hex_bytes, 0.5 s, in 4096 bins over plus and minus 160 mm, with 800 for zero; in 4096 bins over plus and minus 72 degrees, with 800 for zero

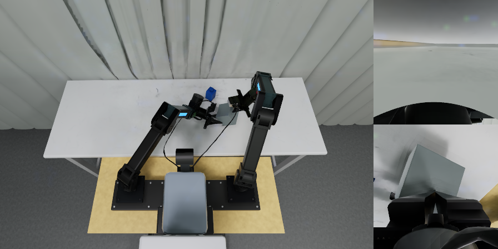R 255 971 578, -47 87 -13, 22 -2 -98, 0. L 188 1049 561, 93 22 -31, 31 1 95, 23. Camera 1081, -1 89 46, 100 1 0

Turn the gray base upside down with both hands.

8047FB801800800800FFF7FD8008037F97FE7FF85C
